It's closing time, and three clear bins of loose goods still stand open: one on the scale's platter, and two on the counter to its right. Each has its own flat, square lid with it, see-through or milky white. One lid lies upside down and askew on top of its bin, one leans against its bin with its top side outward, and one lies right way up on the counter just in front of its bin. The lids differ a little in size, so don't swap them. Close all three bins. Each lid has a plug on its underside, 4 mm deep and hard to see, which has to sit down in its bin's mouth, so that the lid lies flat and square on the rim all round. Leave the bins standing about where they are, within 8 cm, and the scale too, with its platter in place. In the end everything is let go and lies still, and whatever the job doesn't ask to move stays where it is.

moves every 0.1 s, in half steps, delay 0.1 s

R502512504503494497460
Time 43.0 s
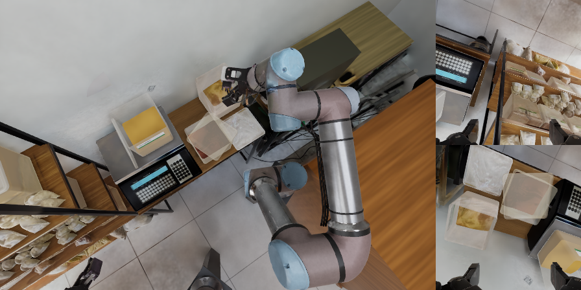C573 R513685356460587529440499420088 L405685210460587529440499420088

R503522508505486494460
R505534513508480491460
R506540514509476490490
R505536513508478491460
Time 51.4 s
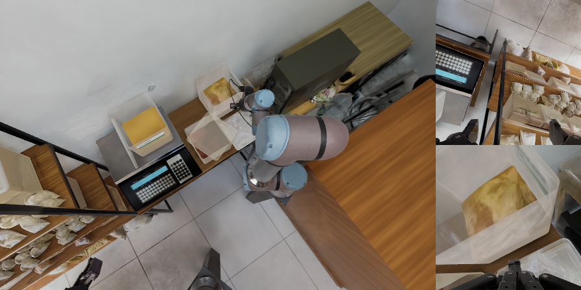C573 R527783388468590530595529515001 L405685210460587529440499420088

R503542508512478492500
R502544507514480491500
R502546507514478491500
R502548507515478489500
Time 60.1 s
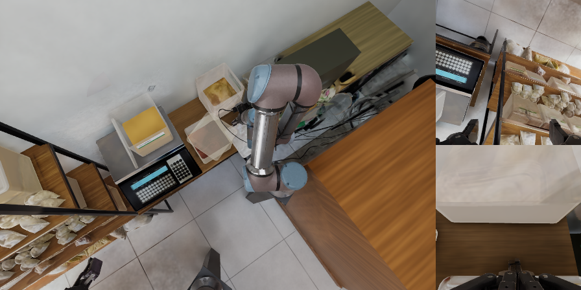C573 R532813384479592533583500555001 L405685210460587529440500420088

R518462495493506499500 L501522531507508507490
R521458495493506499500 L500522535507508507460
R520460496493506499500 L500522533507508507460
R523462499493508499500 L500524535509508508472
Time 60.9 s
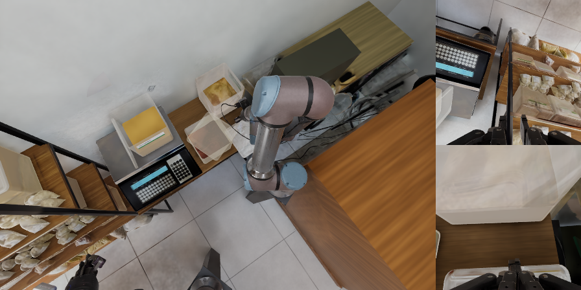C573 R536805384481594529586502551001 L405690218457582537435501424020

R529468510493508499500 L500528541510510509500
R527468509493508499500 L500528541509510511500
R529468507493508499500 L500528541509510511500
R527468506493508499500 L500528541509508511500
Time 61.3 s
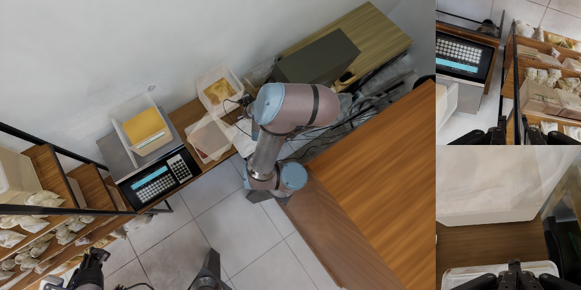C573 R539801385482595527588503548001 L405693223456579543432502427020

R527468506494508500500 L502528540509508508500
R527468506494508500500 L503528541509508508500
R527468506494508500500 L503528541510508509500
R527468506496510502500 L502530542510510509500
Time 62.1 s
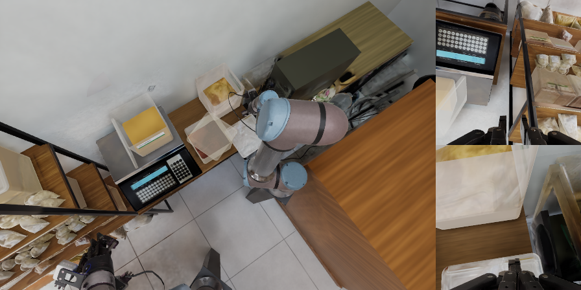C573 R545793386484596524591505542001 L405700233453571552427502432020

R527466506497508503500 L502528542509508511500
R529466504497508503500 L502528542509508511500
R527466506497508503500 L502528540509508508500
R526466505497508503500 L502530540509508508500
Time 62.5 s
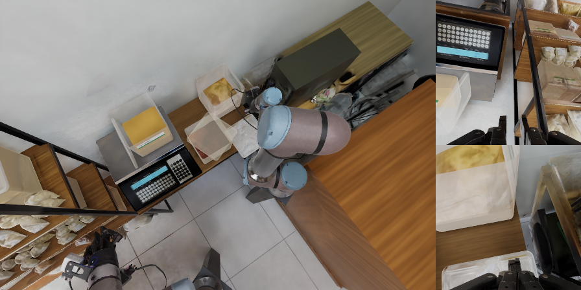C573 R548790387484596523592506538001 L405703238452567557424501434020

R526466505497510503500 L503530541507508510500
R526466505497510503500 L503530541507508510500
R527466503500510503500 L503530541509508511500
R527466503500510503500 L503530541509506511500
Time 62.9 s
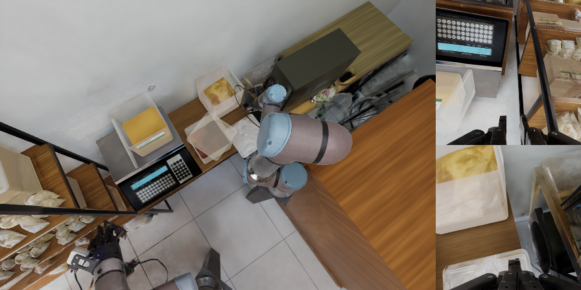C573 R551786387484596523593508535001 L405707242451563560422501437020

R527466503500508503500 L503530541509506511500
R527466503499508504500 L503530541507506510500
R527466503499508504500 L503528541507506510500
R527466503499508504500 L503528541507508510500
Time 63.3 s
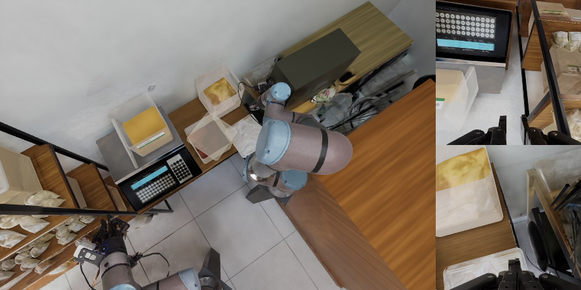C573 R555782387483596523595509531001 L406710247450559564421499439020

R527466503499508504500 L503528541507508510500
R529466504499508504500 L503528541507506510500
R529466504497508503500 L503530541506506511500
R529466504497508503500 L503530541506506511500
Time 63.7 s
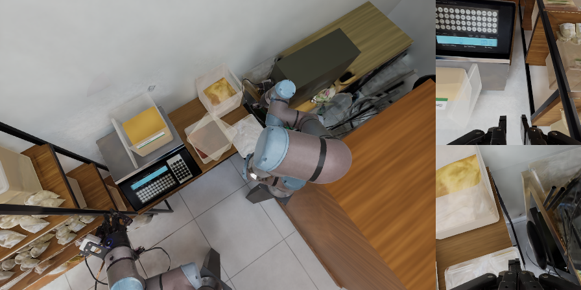C573 R558777387483596523595511528001 L406713252450554567419498441020

R527466503497510503500 L503530541506506511500
R526466505499510504500 L505530539506506511500
R526464505499510504500 L505528539506506511500
R526464505499510504500 L505528539506506511500
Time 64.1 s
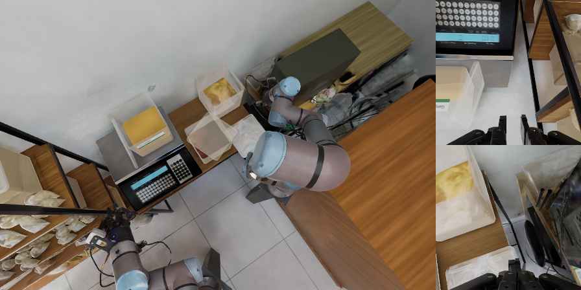C573 R561773388482596522596512524001 L406717257449550570418496443020

R529464504497508503500 L505528539507506510500
R529464504497508503500 L505530539506506508500
R529466504497508503500 L505530539506504508500
R527466503497508503500 L505530539505504510500
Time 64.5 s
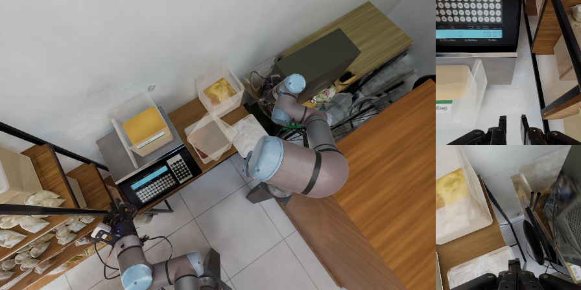C573 R564769388482596522597514520001 L407720262449546573417494445020

R527466503497508503500 L503530541506504511500
R527464503497508503500 L503530541506504511500
R529464504497508503500 L503530541506504511500
R529464504497508503500 L505528539506504511500
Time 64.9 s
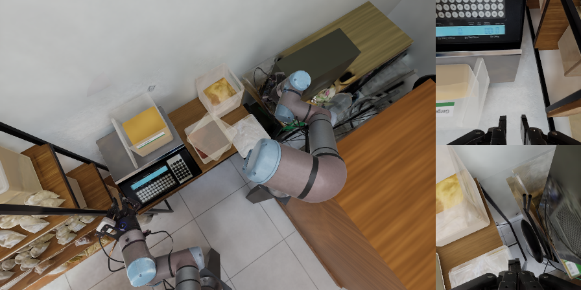C573 R567765388481596522597515517001 L407723267448542574416492446020

R529464504497508503500 L505528539506504511500
R527466503497508503500 L505528539506504511500
R526466505497508503500 L505530539507504510500
R526464505497508503500 L505530539507504510500
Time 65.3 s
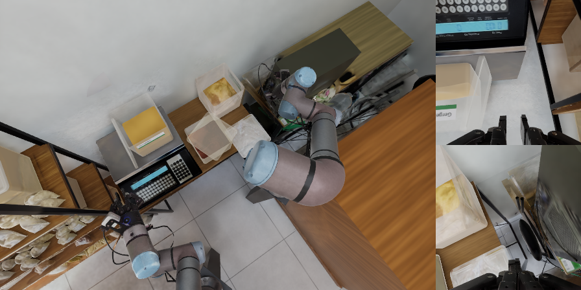C573 R570761389481596521598517513001 L407727272448538576416490447020

R527464506497510503500 L505528539507504510500
R529464504497510503500 L506528541507504510500
R529464504497510503500 L506528541508504512500
R529464504497508503500 L506528541508504512500
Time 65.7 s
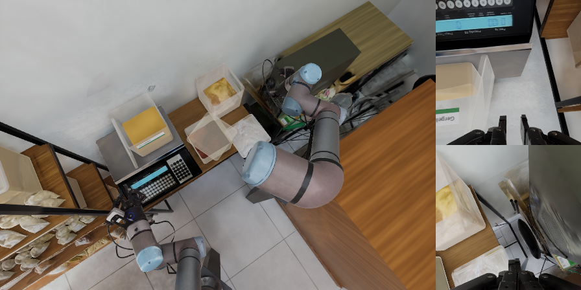C573 R574757389481596521598518510001 L408730276448533578415488448020

R527464503497508503500 L506528541509504511500
R527466503497508503500 L506528541509504511500
R527466503497508503500 L506528541509504511500
R527464503497508503500 L506528541509502511500
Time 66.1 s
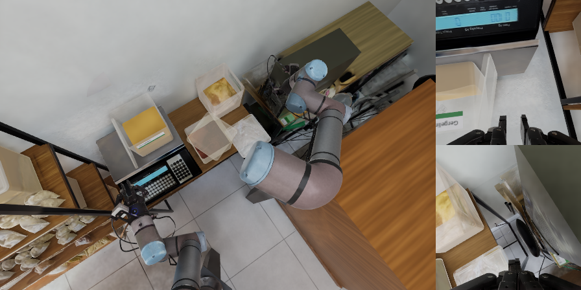C573 R577753390480596520598519506001 L409734281447528580415486449020

R529464504497510503500 L505528539510502512500
R529464504497510503500 L505528539510502512500
R529464504497510503500 L505528539510502512500
R527464503499508504500 L505528539510502512500
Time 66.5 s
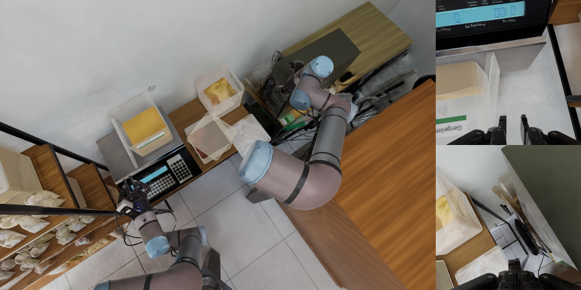C573 R580749390480596520598520502001 L409737286447522582415484450020

R527466503499508504500 L505528539510502512500
R526466502499508504500 L506528538510502512500
R524468503499508504500 L506526535510502512500
R523470502499506504500 L506524532509502511500
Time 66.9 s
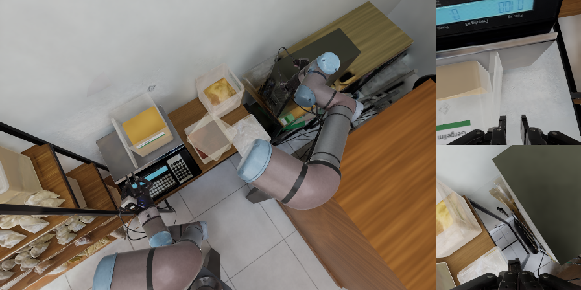C573 R583744390479596520598522499001 L410740291447516583416482449020

R521474503499506504500 L504522528509502508500
R517478502 L504518522507502507500
R517480502 L502516521507500507500
R514482502499504501500 L504514520506500505500
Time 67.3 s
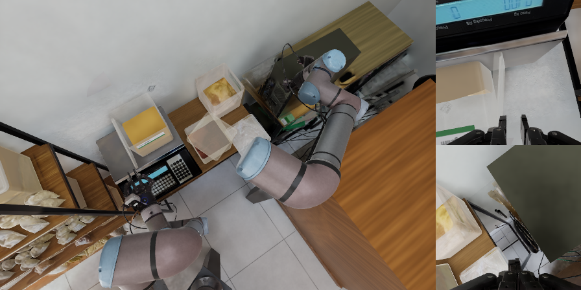C573 R585741390478596519597523496001 L410743294447511584416480449020

R514484502 L504514520506500505500
R513484501500504503500 L504512517505500507500
R511486502 L504512517505502507500
R511486502 L503512514505502507500
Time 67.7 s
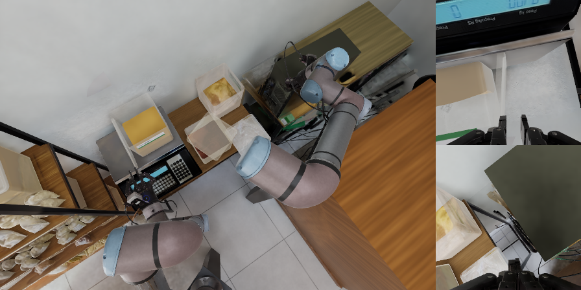C573 R587739390477595519597524495001 L411744296447507584417479449020

R510488501501504501500 L502510513504502504500
R510488501 L502510513
R509490502 L503508511503500503500
R509490502 L502508510
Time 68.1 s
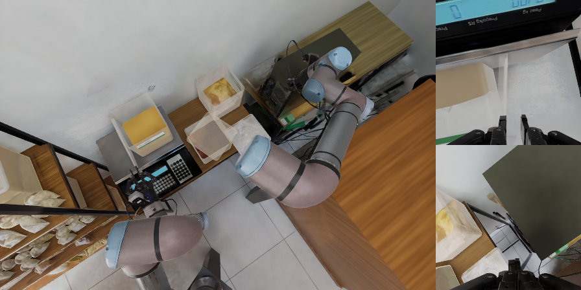C573 R588738390477595520597525493001 L411745298447505585417479449020

R507492501499502501500 L502506510503500503500
R507492501 L500506508
R507492501 L502506507503500503500
R507494501 L502506507
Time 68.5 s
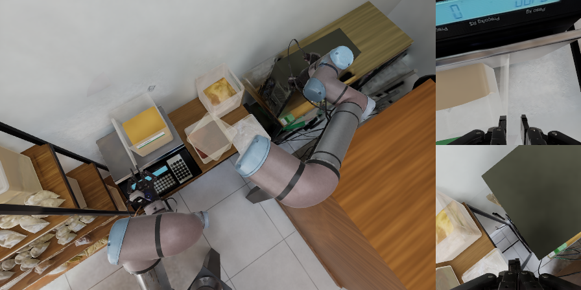C573 R589737391477595520597525493001 L411746299447503585417478449020

R506494503 L502506507
R506494503500502500500 L502506507502500504500
R506494503 L502506507
R507494501 L502506507
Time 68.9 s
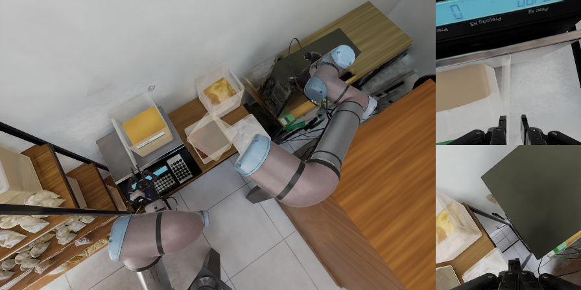C573 R589736391477595520596525492001 L411747300447502585417478449020

R507494501500502503500 L502506507503500503500
R506494500 L502506507
R506494500 L502504507
R504496501 L500504506
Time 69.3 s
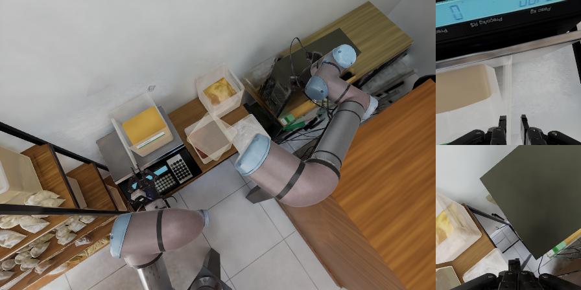C573 R590735391476595520596526491001 L411747301447501585417478448020

R504498501 L502502504
hold
hold
hold
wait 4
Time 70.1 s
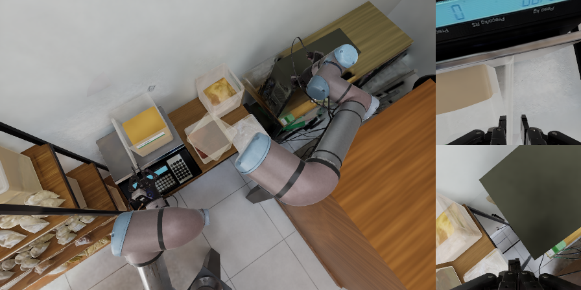C573 R590735391476595520596526491001 L411748301447500585417478448020

hold
L497504506501502501500
L496506513
L490506523
L481504529
L478502536
L475502539
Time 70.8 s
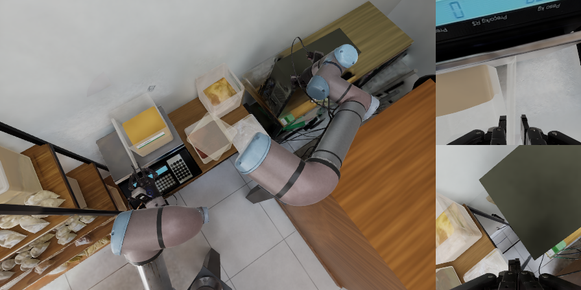C573 R590735391476595520596526491001 L411748304448499585417478449020

L477500534
L480500528
L487500518
L491500510
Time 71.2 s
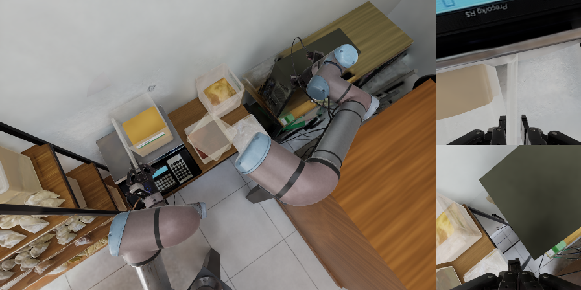C573 R590735391476595520596526491001 L408748308448499585417478449020

L495502506499500501480
L496502502499500501480
L497502500499500501480
hold
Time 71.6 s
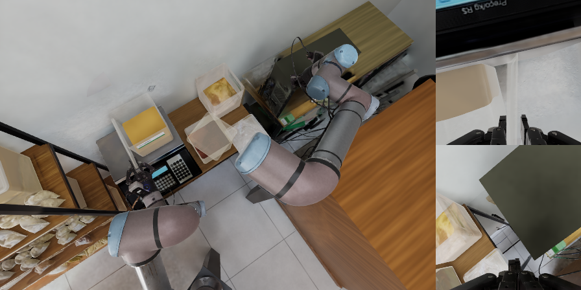C573 R590735391476595520596526491001 L407748309448499585417477449014

L500500500500500500492
L500500500500500500493
L500500500500500500493
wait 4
L500488500
L500476500
L500476500
L497466494500496503493
